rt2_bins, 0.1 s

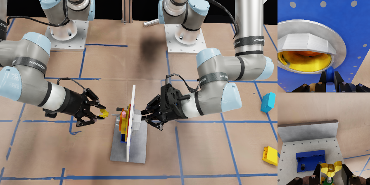R 588 -86 191, -6 64 -76, -99 8 15, 36. L 600 63 194, -6 -77 -63, -100 9 -1, 16. Camera 850 11 814, -49 6 -87, 2 100 6

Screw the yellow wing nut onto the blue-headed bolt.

0 128 129 128 128 128 128 255 128 128 128 128 128 128 254
